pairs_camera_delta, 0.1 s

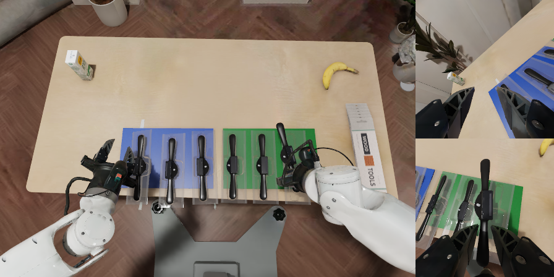R 247 97 755, -4 -6 100, 98 -18 3, 24. L -245 25 729, 5 -70 71, 75 49 44, 42. Camera 854, -1 -29 -96

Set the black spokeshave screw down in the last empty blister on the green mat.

R: position x=+11 y=+11 z=+5 rotation rx=-0.4 ry=+1.8 rz=+5.9 grip=-24 | L: position x=-30 y=-2 z=-2 rotation rx=-4.4 ry=+2.6 rz=-6.0 grip=+1
